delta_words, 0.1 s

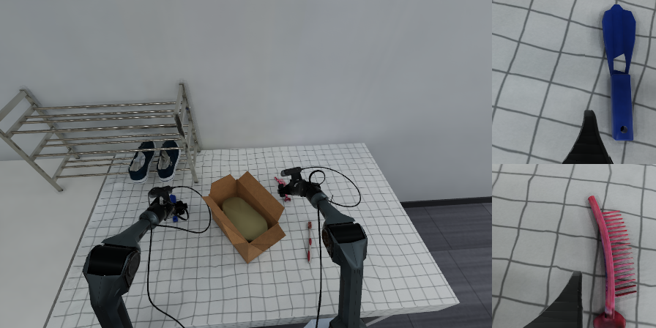R 199 865 645, -17 77 62, 97 0 26, 75. L -301 862 516, -16 87 47, 94 0 33, 61. Camera 926, 1 74 67, 100 -1 0

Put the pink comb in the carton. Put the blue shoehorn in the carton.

R down 2 tipaway 0 open 1 L right 0 tipaway 0 open 1
